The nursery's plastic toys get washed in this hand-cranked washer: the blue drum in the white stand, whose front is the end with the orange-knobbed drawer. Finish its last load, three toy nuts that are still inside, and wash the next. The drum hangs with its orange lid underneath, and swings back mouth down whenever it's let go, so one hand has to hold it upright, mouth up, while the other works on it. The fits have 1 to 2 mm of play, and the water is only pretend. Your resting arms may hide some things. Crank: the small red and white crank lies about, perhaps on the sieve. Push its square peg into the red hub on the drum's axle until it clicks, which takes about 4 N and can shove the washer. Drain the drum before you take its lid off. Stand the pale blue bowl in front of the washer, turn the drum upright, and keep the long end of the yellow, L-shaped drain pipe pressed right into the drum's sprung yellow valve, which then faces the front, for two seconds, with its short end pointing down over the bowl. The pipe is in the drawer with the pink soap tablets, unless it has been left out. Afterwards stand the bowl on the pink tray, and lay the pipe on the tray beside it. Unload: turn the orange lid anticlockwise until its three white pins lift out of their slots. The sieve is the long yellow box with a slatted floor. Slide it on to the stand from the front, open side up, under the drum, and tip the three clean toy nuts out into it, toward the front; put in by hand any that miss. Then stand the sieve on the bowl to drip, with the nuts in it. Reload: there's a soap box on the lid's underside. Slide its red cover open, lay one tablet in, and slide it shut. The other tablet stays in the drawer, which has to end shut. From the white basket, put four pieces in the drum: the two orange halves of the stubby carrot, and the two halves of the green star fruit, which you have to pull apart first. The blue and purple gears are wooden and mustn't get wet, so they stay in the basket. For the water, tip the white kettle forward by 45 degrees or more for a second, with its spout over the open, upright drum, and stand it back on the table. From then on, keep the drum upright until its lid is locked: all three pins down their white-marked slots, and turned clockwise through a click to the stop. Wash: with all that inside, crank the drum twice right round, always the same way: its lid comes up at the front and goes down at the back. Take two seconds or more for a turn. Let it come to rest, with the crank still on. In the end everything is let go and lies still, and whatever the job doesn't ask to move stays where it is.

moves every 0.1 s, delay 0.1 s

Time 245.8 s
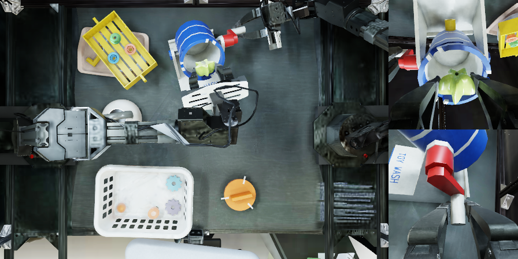C589 R532690320414550488474479594017 L510670291481571568403499474041

L498506508
R502501501 L499502504
L499500503
L499500502
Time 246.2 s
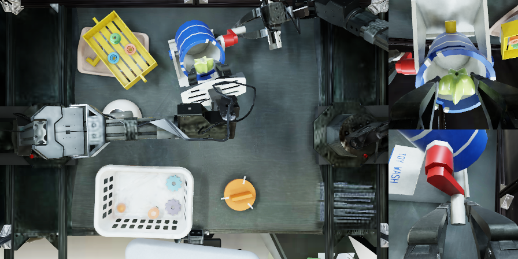C589 R532690320414550488474479594017 L510672293481571568403499474041

L499500503
L499500502
hold
hold
R501501502
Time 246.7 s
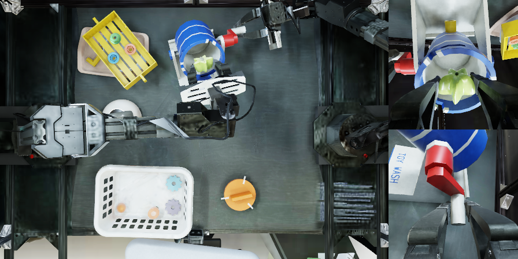C589 R532689321414550488474479594017 L509672293481571568404499474041

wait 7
L500500500501500500514
L500500501501500500511
L500500500500501500509
hold
hold
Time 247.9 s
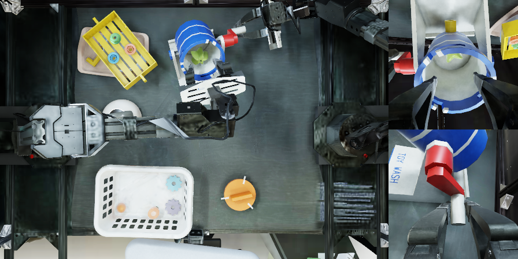C589 R533689321414550488474479594017 L509672294482571568403500474050

hold
hold
hold
L502492491
L504483483
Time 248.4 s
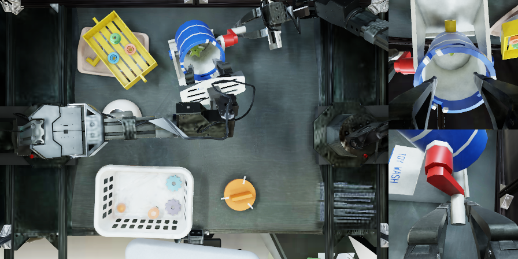C589 R533689321414550488474479594017 L509672294481571568404499474050

L508475472497505500500
L512474463494511501500
L513490462489519506500
L512504463485524509500
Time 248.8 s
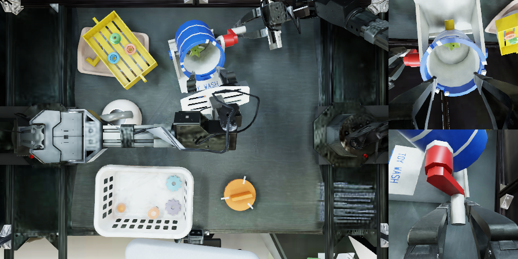C589 R533689321414550488474479594017 L511665284486575565401494485050

L512516467482529511500
L510524468480531513500
L509529469480532513505
L508531468479533513505
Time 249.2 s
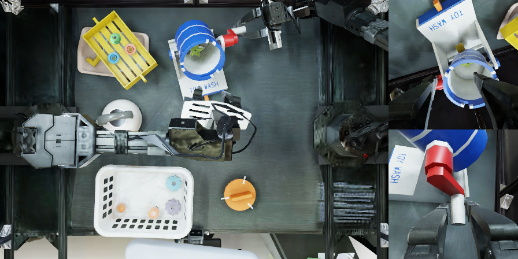C589 R533689321414550488474479594017 L515671272495587549405480526052

L508531469478534511505
L508532470478534509500
L509534468478533507500
L508535468478533506500
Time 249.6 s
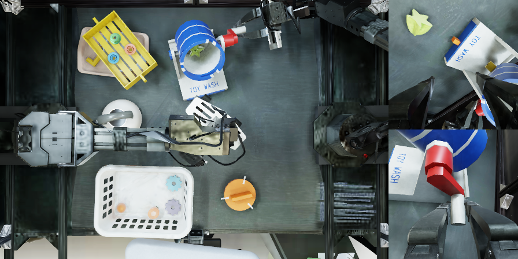C589 R533689321414550488474479594017 L519682262500597525429482568056

L507541471478530505500
L506548477479527505500
L503547487486515505500
L500540494493506504500
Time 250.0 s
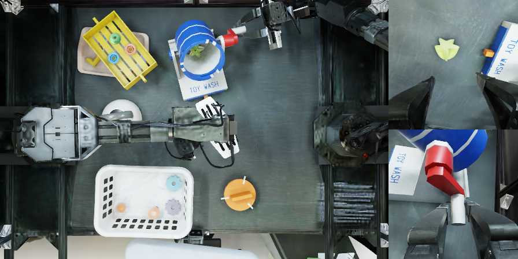C589 R533689321414550488474479594017 L521693254502600502456499590056

L499527497497501503500
L498519497499501503500
L498514498
L498513497
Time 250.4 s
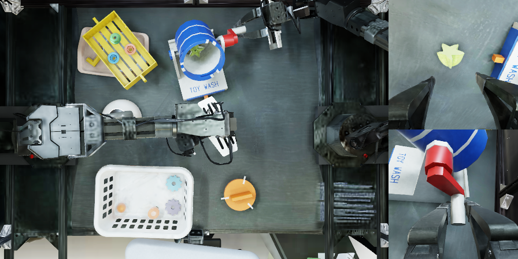C589 R533689321414549488474479594017 L521697254502600501457500590056

L498512497
L498511498
L498509498
L499505498
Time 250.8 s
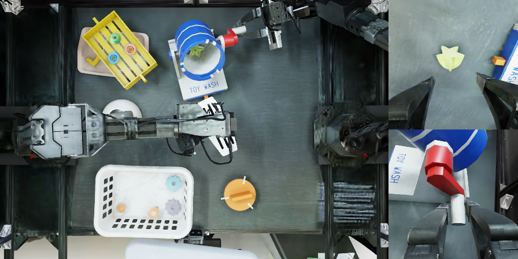C589 R533689321414549488474479594017 L521699253500600501457499590056

L500503499
hold
hold
hold
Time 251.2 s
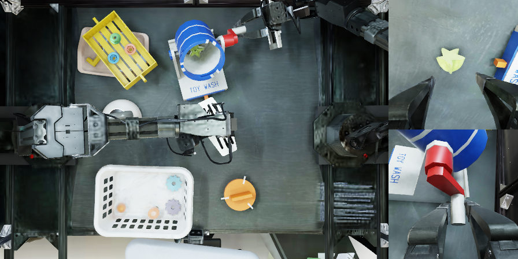C589 R533689321414549488474479594017 L521700253499600500457499590057

hold
L499512497500502500500
L499523495500504499500
L500534495500505499500
L499540496500503500500
L499533497
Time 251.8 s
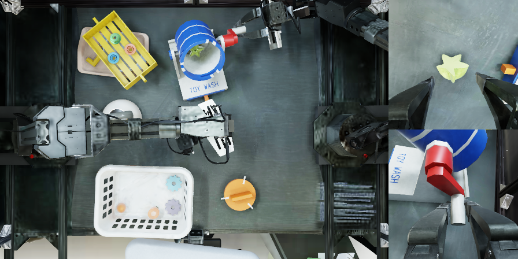C589 R533689321414549488474479594017 L521710252500600500461500592056

L499522498
L499511499
L499505499
L499501498
